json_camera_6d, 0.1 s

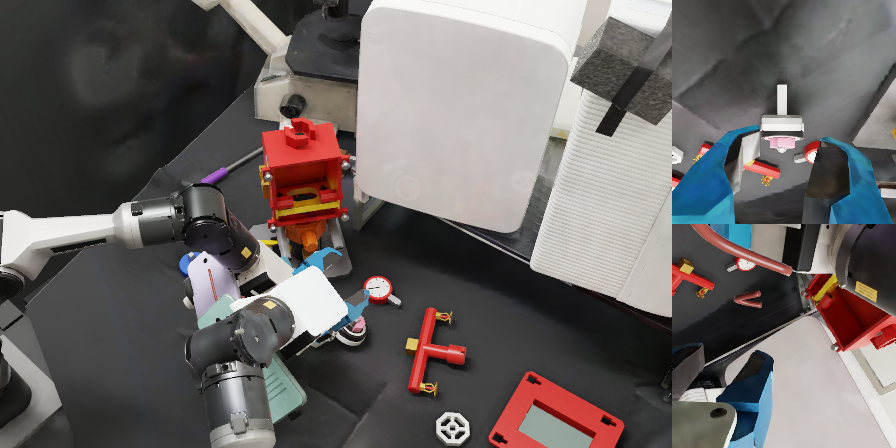R 11 70 1028, 30 -17 94, -64 -77 7, 45. L -25 139 1221, 38 48 79, -34 -73 60, 47. Camera 1119, 0 -63 -78
{"right": {"position": [0.011, 0.070, 1.028], "rotation": [-0.708, 0.618, 0.341, -0.637, -0.768, 0.069], "gripper": 0.045}, "left": {"position": [-0.025, 0.139, 1.221], "rotation": [-0.861, 0.495, 0.117, -0.336, -0.725, 0.601], "gripper": 0.047}}

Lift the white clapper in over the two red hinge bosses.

{"right": {"position": [0.008, 0.069, 1.039], "rotation": [-0.625, 0.717, 0.309, -0.716, -0.684, 0.140], "gripper": 0.046}, "left": {"position": [-0.051, 0.117, 1.206], "rotation": [-0.840, 0.529, 0.124, -0.364, -0.717, 0.594], "gripper": 0.048}}
